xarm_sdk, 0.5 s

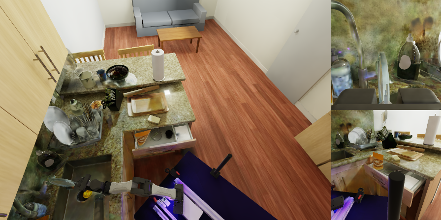R 715 4 286, 99 -9 9, -9 -100 -2, 5. Camera 81 210 1426, 6 -62 -78, -100 -9 0
arm.set_servo_cartesian([715.0, 3.9, 285.8, -10.3, -84.9, -175.1])
arm.set_gripper_position(52)

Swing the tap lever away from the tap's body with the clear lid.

arm.set_servo_cartesian([724.5, -1.1, 254.8, -7.2, -87.5, -178.6])
arm.set_gripper_position(0)
